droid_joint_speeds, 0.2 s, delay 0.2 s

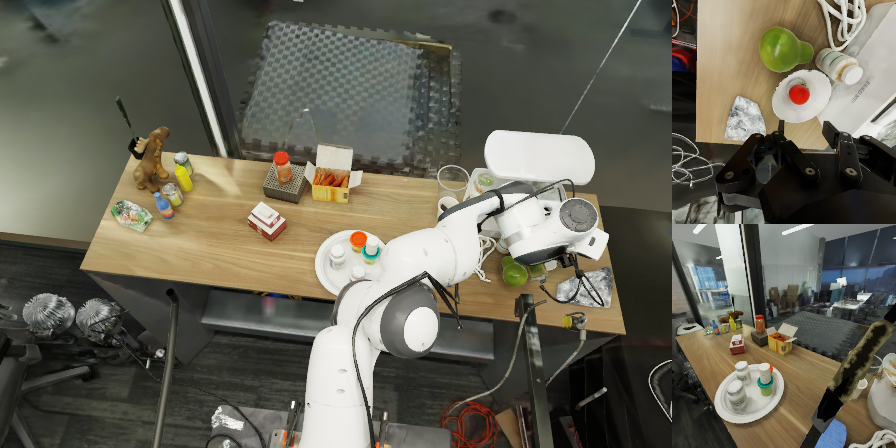R joints 5 59 -60 -81 65 132 1, 659 -481 137, 33 -24 -91, 89 39 22, 54. Camera 5 -3 1198, 52 7 -85, 14 -99 0

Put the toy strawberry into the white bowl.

[0.00, 0.00, 0.00, 0.00, 0.00, 0.00, 0.00, 0.34]
